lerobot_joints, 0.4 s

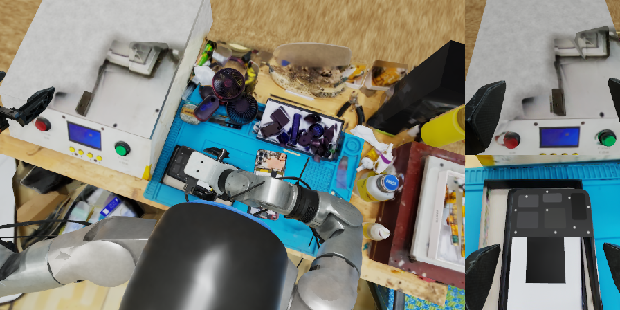R joints -48 -18 67 -25 48 58 -9, 154 114 28, 9 71 -70, 100 -8 4, 82. L joints 58 66 106 -14 -65 70 -47, 163 385 268, 85 0 -53, 0 -100 0, 82. Camera 88 7 702, 18 6 -98, 34 -94 0
{"right_j1.pos": -48.4, "right_j2.pos": -17.7, "right_j3.pos": 66.8, "right_j4.pos": -25.1, "right_j5.pos": 48.4, "right_j6.pos": 58.2, "right_j7.pos": -8.8, "right_grip.pos": 100, "left_j1.pos": 57.8, "left_j2.pos": 66.4, "left_j3.pos": 106.3, "left_j4.pos": -13.9, "left_j5.pos": -65.0, "left_j6.pos": 70.5, "left_j7.pos": -46.6, "left_grip.pos": 100}

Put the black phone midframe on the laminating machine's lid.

{"right_j1.pos": -48.1, "right_j2.pos": -17.9, "right_j3.pos": 67.2, "right_j4.pos": -24.8, "right_j5.pos": 47.7, "right_j6.pos": 57.6, "right_j7.pos": -8.4, "right_grip.pos": 69, "left_j1.pos": 57.8, "left_j2.pos": 66.4, "left_j3.pos": 106.3, "left_j4.pos": -13.9, "left_j5.pos": -65.0, "left_j6.pos": 70.5, "left_j7.pos": -46.6, "left_grip.pos": 100}
